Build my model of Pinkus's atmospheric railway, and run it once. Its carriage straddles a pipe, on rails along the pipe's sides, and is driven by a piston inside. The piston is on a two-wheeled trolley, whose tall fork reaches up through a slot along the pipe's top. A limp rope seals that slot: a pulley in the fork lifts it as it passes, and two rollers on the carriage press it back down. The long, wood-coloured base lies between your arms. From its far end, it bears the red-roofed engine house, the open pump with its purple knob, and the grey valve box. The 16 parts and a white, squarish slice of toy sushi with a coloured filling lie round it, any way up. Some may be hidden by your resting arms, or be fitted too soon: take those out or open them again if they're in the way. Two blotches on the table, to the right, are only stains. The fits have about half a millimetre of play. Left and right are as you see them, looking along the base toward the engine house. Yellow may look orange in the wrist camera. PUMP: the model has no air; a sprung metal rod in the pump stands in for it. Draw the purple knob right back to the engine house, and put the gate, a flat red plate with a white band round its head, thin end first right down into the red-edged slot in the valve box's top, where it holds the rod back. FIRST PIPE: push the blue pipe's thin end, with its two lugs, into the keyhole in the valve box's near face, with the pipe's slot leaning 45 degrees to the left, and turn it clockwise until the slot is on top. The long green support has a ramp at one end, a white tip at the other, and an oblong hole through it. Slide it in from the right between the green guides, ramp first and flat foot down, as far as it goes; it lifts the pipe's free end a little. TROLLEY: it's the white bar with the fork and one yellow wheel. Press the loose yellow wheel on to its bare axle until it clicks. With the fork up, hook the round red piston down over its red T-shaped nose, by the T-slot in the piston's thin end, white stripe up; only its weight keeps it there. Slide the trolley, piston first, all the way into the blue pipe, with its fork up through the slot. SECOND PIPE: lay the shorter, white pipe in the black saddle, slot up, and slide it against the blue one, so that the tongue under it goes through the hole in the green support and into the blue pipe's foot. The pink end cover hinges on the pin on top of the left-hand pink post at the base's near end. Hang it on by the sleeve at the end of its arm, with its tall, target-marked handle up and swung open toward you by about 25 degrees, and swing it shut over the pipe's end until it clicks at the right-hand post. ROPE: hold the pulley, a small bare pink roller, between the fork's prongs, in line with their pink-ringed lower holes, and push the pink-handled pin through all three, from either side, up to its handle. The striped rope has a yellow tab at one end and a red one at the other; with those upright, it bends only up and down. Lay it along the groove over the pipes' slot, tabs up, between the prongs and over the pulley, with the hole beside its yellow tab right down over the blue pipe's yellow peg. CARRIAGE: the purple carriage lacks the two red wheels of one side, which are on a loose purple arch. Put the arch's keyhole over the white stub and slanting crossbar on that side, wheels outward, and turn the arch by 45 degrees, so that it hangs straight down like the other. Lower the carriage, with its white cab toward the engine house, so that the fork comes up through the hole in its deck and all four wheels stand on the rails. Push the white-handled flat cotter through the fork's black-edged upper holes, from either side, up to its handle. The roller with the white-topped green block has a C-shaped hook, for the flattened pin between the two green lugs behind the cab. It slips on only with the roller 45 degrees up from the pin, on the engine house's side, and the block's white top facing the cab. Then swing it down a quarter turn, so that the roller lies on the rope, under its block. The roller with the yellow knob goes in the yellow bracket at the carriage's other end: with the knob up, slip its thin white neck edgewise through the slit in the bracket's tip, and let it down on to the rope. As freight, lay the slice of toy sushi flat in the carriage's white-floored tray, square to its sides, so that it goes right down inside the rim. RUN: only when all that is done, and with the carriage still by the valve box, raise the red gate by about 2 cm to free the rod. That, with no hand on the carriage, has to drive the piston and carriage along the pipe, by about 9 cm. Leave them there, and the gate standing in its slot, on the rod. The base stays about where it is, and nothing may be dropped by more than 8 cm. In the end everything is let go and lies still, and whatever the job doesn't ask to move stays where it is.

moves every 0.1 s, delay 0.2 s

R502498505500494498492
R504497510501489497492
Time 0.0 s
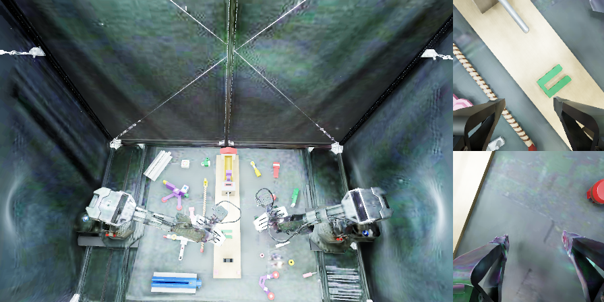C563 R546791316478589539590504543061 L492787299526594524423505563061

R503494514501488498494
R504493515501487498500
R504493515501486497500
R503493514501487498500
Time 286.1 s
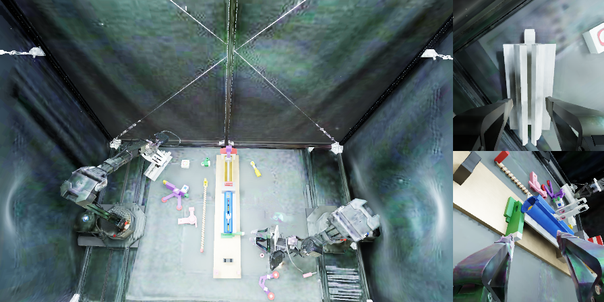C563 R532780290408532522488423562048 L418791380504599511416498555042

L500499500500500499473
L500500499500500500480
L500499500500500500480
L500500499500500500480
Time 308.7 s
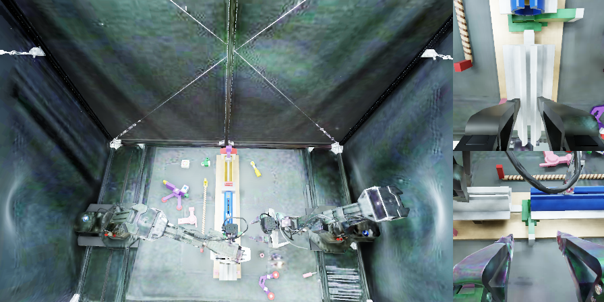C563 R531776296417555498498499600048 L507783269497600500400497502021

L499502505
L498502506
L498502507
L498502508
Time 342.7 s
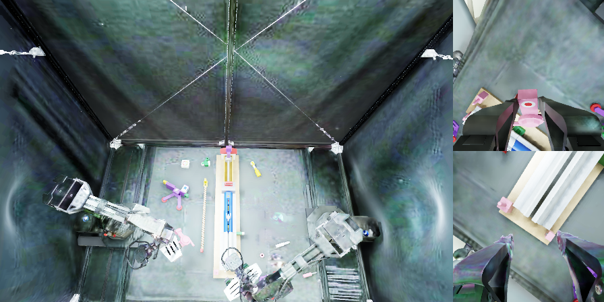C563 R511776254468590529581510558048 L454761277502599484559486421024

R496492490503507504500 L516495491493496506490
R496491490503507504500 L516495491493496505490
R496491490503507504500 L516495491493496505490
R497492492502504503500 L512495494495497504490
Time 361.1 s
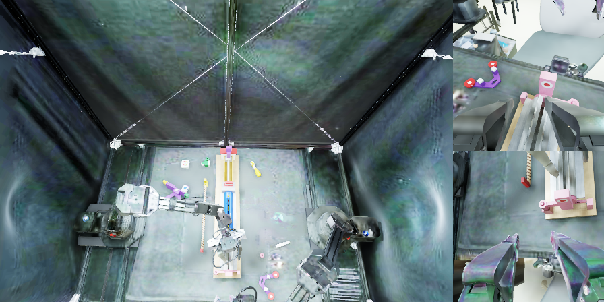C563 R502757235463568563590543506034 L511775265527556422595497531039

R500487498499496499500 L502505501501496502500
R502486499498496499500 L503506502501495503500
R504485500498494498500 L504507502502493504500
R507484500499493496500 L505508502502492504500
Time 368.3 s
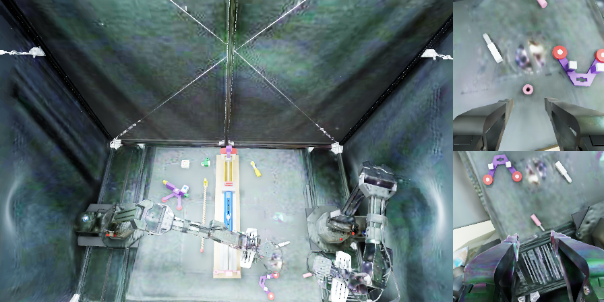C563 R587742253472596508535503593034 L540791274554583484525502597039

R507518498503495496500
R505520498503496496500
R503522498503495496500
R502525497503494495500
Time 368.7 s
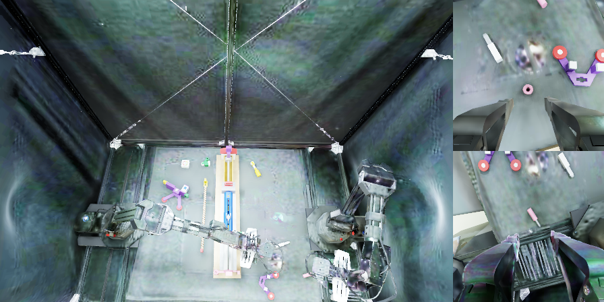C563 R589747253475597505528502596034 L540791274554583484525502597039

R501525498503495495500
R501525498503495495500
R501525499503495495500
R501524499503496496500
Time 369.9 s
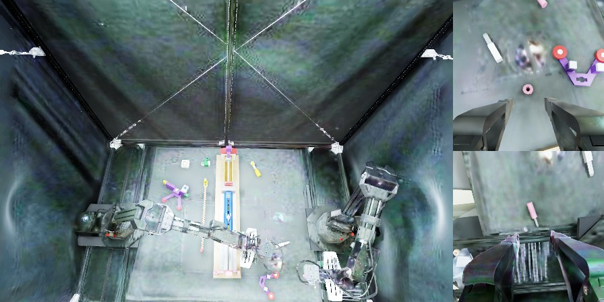C563 R591763252484599500506501600034 L540791274554583484525502597039

R500522501504497495500
R500524501503497495500
R501526500503497495500
R500527501503497495500
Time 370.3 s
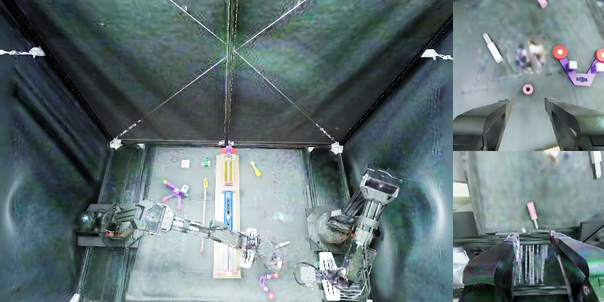C563 R591768252487599499500501600034 L540791274554583484525502597039

R501527501503496495500
R501526501503496495500
R501525501503496495500
R501522502503497495500
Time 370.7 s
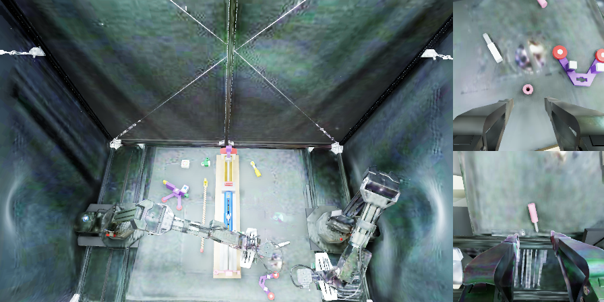C563 R591774252490599498494501600034 L540791274554583484525502597039

R501521502503498495500
R501521502503499496500
R501520502503498496500
R501519502503498496500
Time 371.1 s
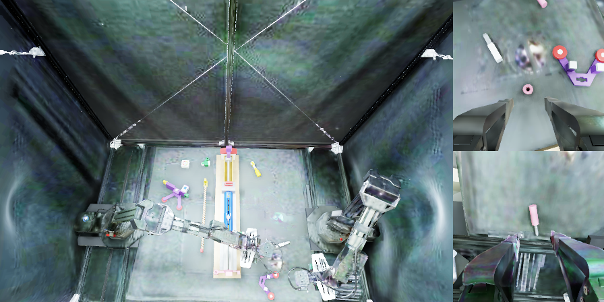C563 R591779252493600498488502599034 L540791274554583484525502597039

R502518503503499496500
R501518503503499496500
R501517503503499496500
R501516503503500496500
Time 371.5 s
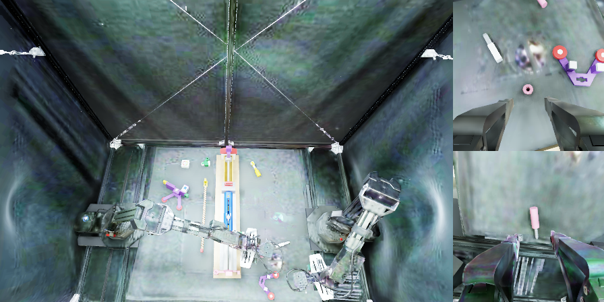C563 R591782252495600497484502599034 L540791274554583484525502597039

R502515503503500496500
R502514503503500496500
R502514503503500497500
R502514503503500497500
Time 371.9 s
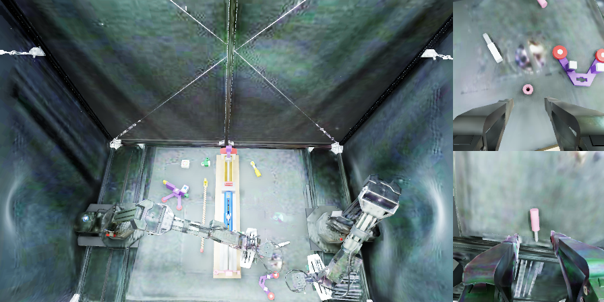C563 R591785252496600497481502598034 L540791274554583484525502597039

R502515503503500497500
R502515503503500496500
R502515504503500496500
R502514504503500496500
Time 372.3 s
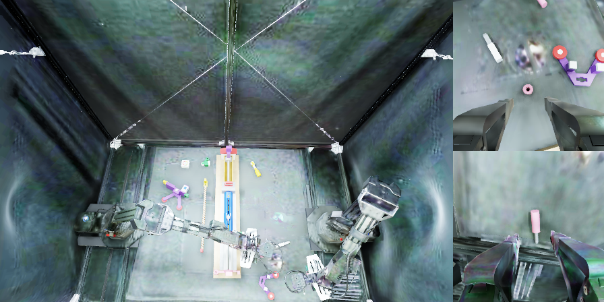C563 R591787251497600498479502598034 L540791274554583484525502597039

R502514504503500496500
R502514504503500497500
R502512503502501497500
R502511504503501497500
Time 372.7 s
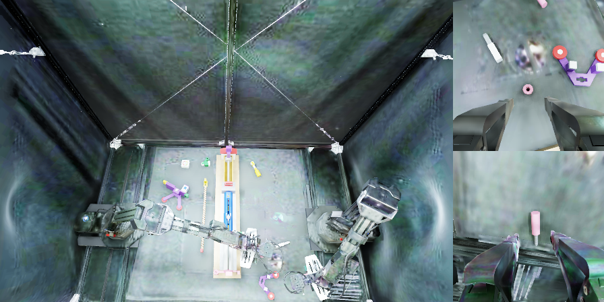C563 R591789252499600498477502597034 L540791274554583484525502597039

R501509504503501497500
R502509504503501497500
R502509503503502498500
R502508503503502498500
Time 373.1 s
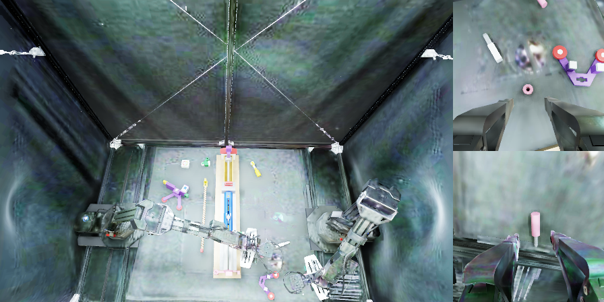C563 R591789252499600498476502597034 L540791274554583484525502597039

R502506502
R501504502
R501503502
hold
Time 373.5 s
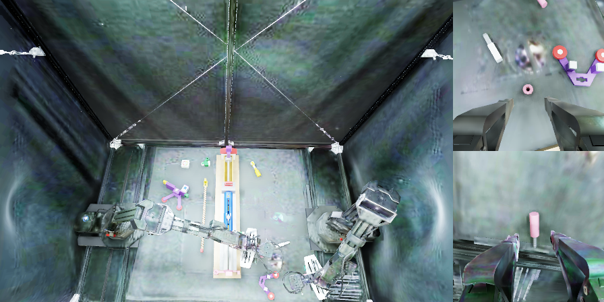C563 R591791252501600500477500597034 L540791274554583484525502597039

hold
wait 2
L504508499
L507514498
L509515498
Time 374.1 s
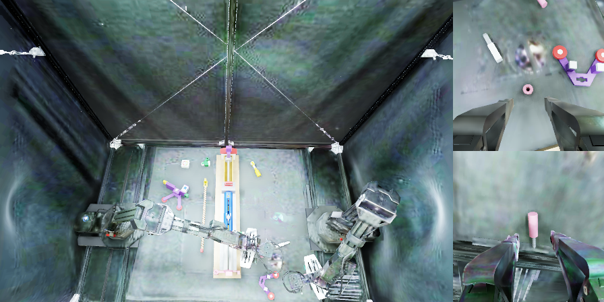C563 R591792253501600500478500598034 L540792274554583484525502597039

L509512498
L508509498
L507507498
L506506498
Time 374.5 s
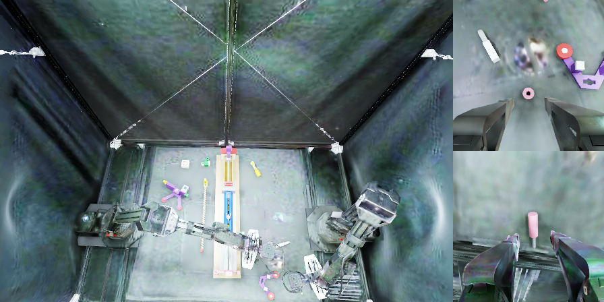C563 R591792253501600500478500598034 L543797273553583484525502597039

L504504499
L505502498
L505503497
L505505498
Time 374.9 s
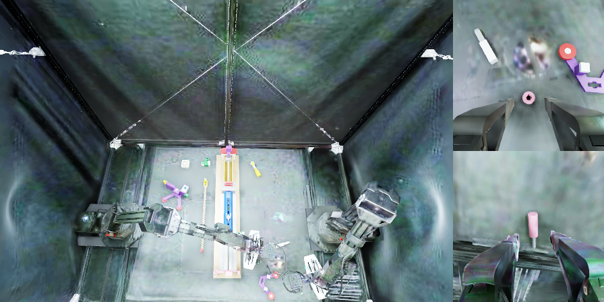C563 R591792253501600500478500598034 L544799273553583484525502597039

L503503498
L502500498
L502498499
L501498499
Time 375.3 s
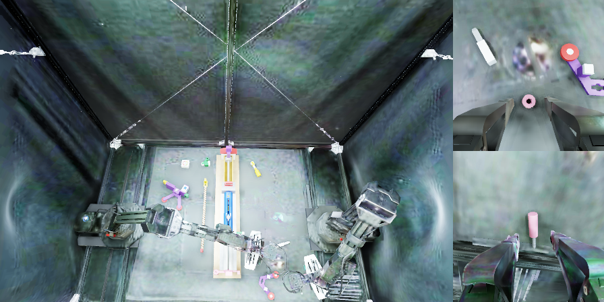C563 R591792253501600500478500598034 L545801273553583484525502597039

L501498499
L501498499
L501499499
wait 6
L500500500500500500461
L499501500500500500461
L500499500500500500476
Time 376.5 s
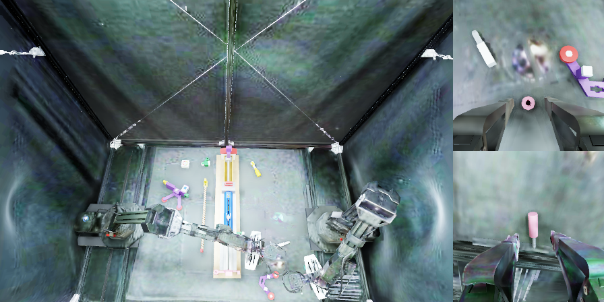C563 R591792253501600500478500598034 L546801272554583484525502597032

L500500500500500500485
L499500500500500500485
L499500500500500501485
hold
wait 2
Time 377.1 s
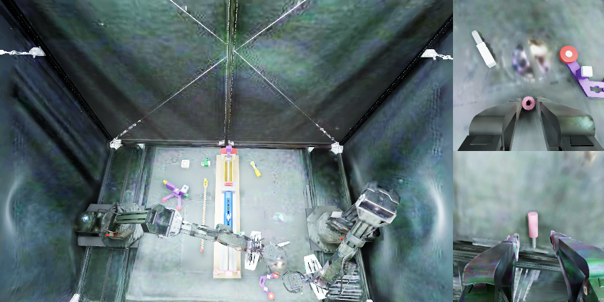C563 R591792253501600500478500598034 L546801272554583484525502597016

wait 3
R500500499499497500500 L501493500
R500500500499494500500 L500488500
R499500500499493499500 L500483500
R499499500499493500500 L501478501
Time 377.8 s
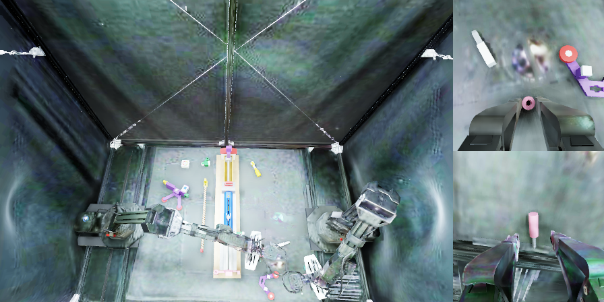C563 R591792252501600500476500597034 L545801272553583484525502597016

R499500500499493500500 L503472499
R500500500499493500500 L503470499
R499499500499493500500 L503471500
R500499500499494499500 L502473499
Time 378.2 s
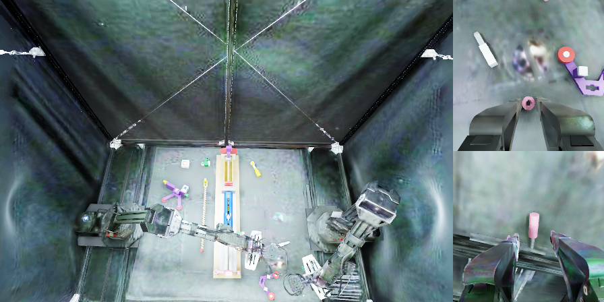C563 R591792252501600499467501594034 L545797272552584484525502597016

R499499500499494500500 L502474500
R499499500499495500500 L502475500
R499499500499495500500 L502476500
R499499500499496500500 L501478499
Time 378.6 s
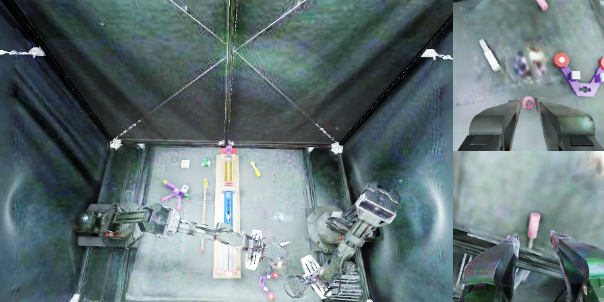C563 R591792252502600498460502592034 L545792272552584484525502597016

R499499500499496500500 L502478500
R499499500499497500500 L502479500
R500499500499497500500 L502480500
L501480500
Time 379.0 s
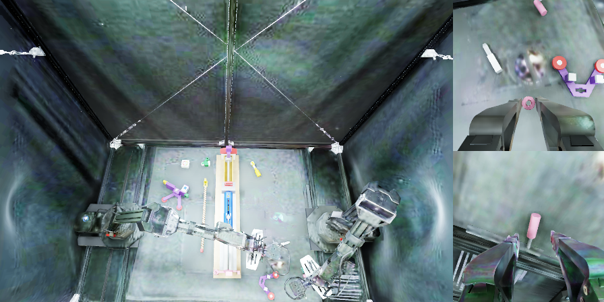C563 R591792252502600498455503589034 L545789272552584484525502597016

R499499500499498500500 L502482500
R499499500498490500500 L502484499
R498499499497483500500 L502486500
R498499499496479500500 L501487499
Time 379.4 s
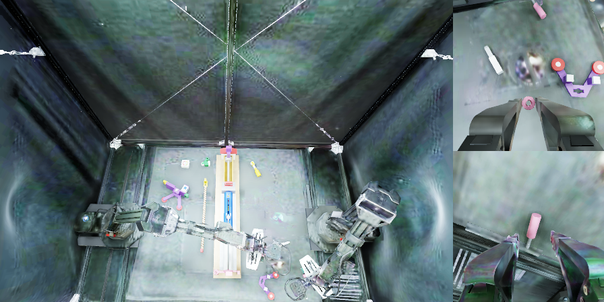C563 R591792252503600497451504587034 L545787272552584484525502597016

R499499499496479499500 L501487500
R499500500497479499500 L500490499
R499500500497479499500 L500495500
R499500499497479499500
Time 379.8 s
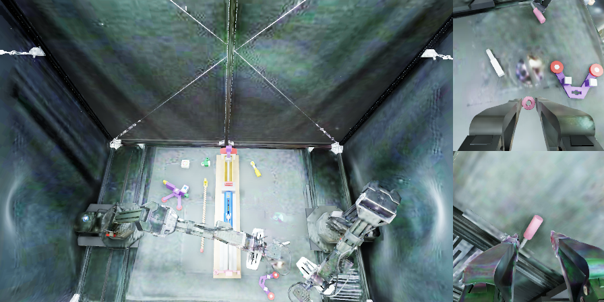C563 R591792252504600494430507571034 L545784272553583484525502597016

R499500499497479499500
R499500499497479499500
R499500499497478499500
R498499498496478499500 L499502500
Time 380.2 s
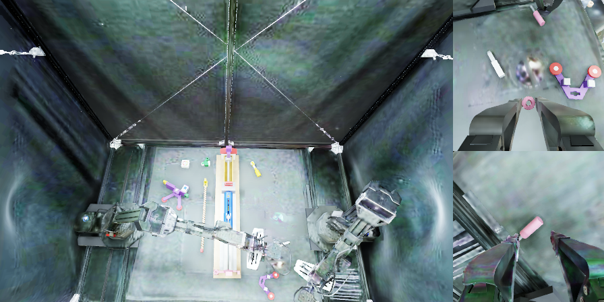C563 R590792252507599492413510549034 L546783272554583484525502597016

R498499498496479499500
R498499498497479499500
R498498497497479499500
R497498496496479499500
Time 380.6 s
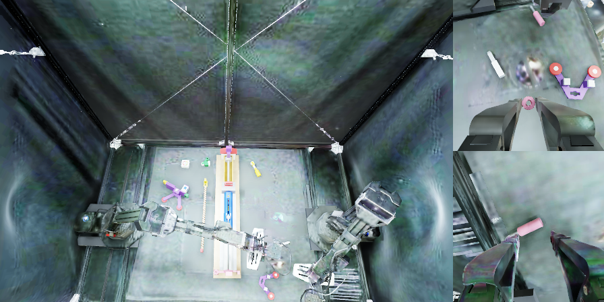C563 R590792253511599491403512521034 L546783272554583484525502597016

R497498495496479499500
R496498495496479500500
R497497495496479500500
R497498496496479499500
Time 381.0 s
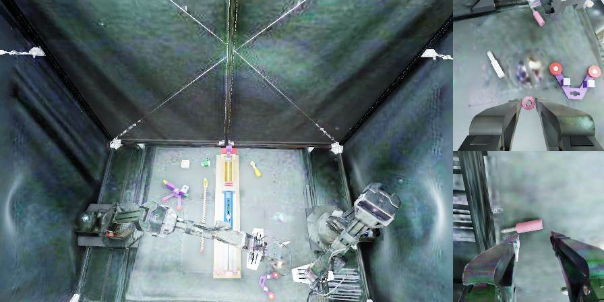C563 R590792253514599491401514493034 L546783272554583484525502597016

R497498496497479499500
R497498496497479499500
R496497496496478499500
R496497496496478499500
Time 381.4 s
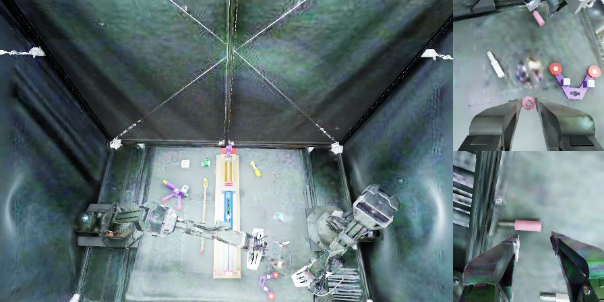C563 R590792252517598492407514466034 L546783272554583484525502597016

R497498497496479499500
R497498496496479499500
R497498496496479499500
R497498497497478499500
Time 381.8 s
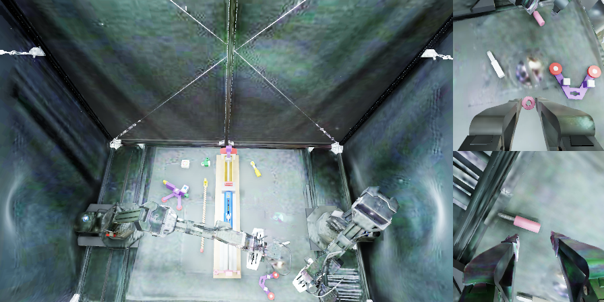C563 R590792252521598493421513441034 L546783272554583484525502597016

R497498497497479499500
R497498497497478499500
R497498497497478499500
R497498497497478499500
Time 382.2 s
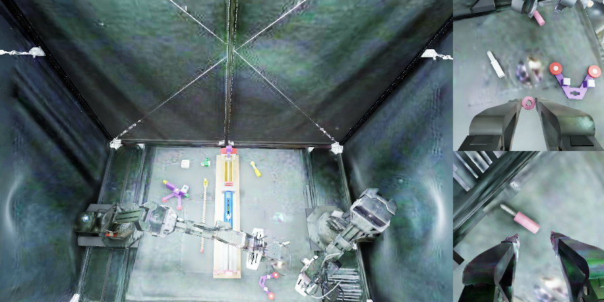C563 R589792252523597496440511421034 L546783272553583484525502597016

R497498497496478499500
R498498497497478499500
R497498497497478500500
R497498497497478500500
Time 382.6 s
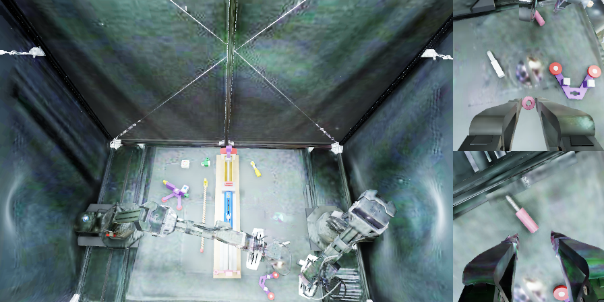C563 R589792252525597499465508407034 L545783272553583484525502597016

R499498497497477499500
R499498497497477499500
R499498497497477499500
R499498497497477499500
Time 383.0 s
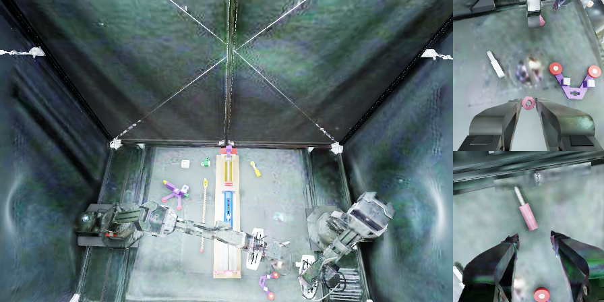C563 R588792252526597502491504400034 L545783272553583484525502597016

R499498497497477499500
R499498496498485499500
R500498497499493500500
R500498498
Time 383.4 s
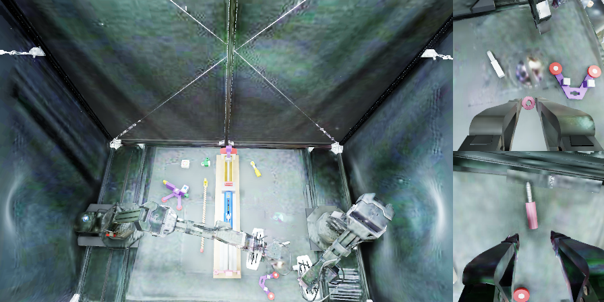C563 R588792252526597505518501402034 L545783272553583484525502597016

R500498497
R500498497
R500498497
R500498498
R500498498
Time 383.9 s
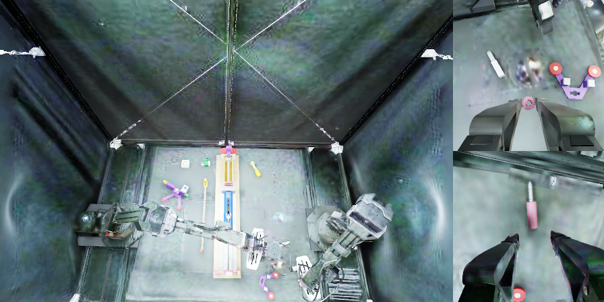C563 R588792252525597506521500402034 L545783272553583484525502597016

hold
hold
hold
hold
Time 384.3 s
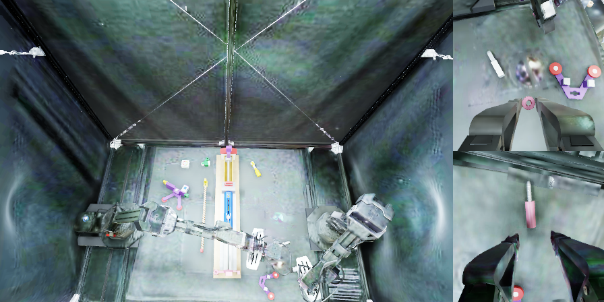C563 R588792252525597506522500402034 L545783272553583484525502597016

hold
R501504501500500499500
R502508501
R503511502500500498500
R504513503
R504513505500500497500
R505512506
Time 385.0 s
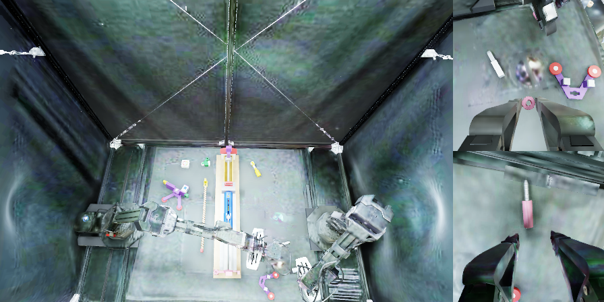C563 R588793251526597505523499403034 L545783272553583484525502597016

R504510506
R505509506
R504509507
R505510506502500498500
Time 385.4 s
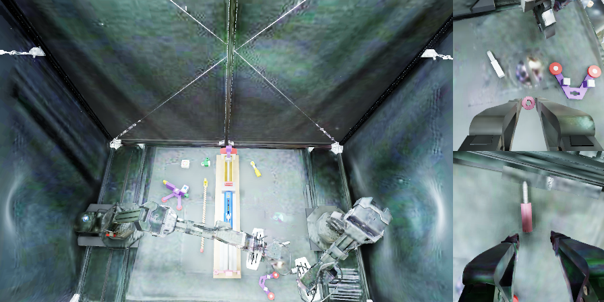C563 R588796251527596504524497403034 L545783272553583484525502597016

R505510506
R505510506
R505509507
R505509507
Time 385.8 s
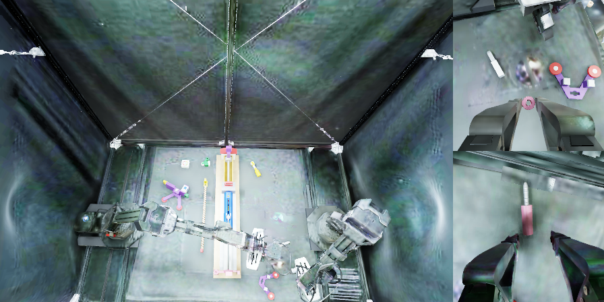C563 R589798251527596504524497403034 L545783272553583484525502597016

R505508506
R505508506
R505508506
R506509506
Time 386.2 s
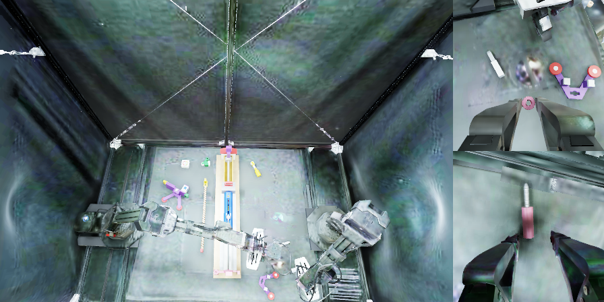C563 R589799251527596504524497403034 L545783272553583484525502597016

R506509506
R506508506
R506507506
R505505506
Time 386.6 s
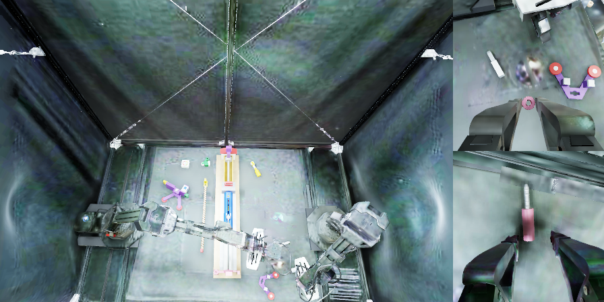C563 R589801251527596504523497403034 L545783272553583484525502597016

R504504505
R505504505
R505504506
R504503504
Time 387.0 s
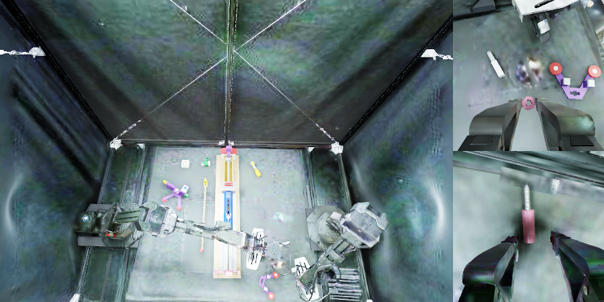C563 R590802251528596504523498403034 L545783272553583484525502597016

R502501502
R501501501
hold
hold
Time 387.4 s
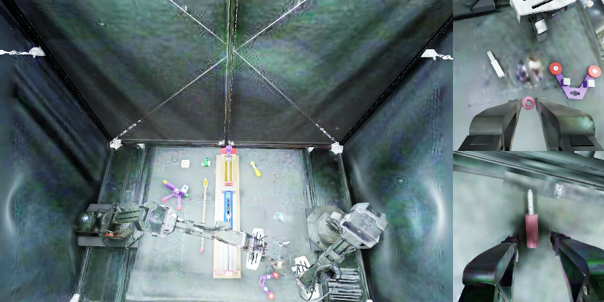C563 R590802252528596505523498403034 L545783272553583484525502597016

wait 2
R500500501500499499466
R500499500500499499466
R500499501500500500480
R500500500500500500489
R499500500500501500489
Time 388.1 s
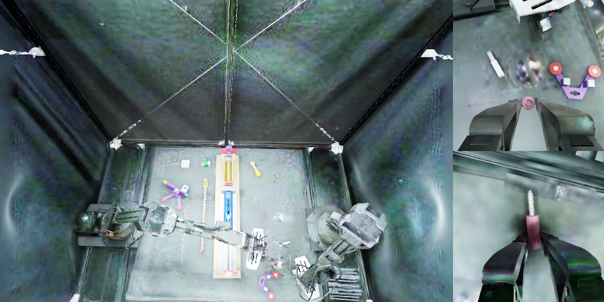C563 R591803252529596506524498403012 L545783272553583484525502597016

R499500500499500500489
hold
hold
hold
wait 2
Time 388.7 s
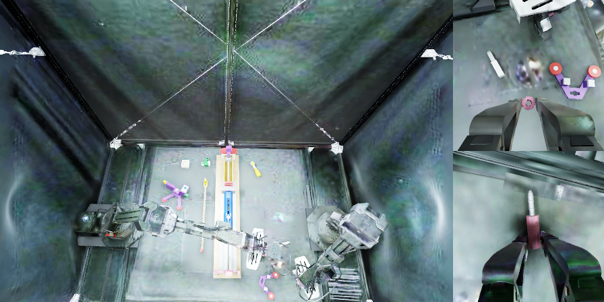C563 R591803252529596505524498403012 L545783272553583484525502597016

R500494501 L500494500
R500488500 L500489500
R499483500 L501483500
R499482499 L502478500
R498481497 L503477501
R497481496 L502478500
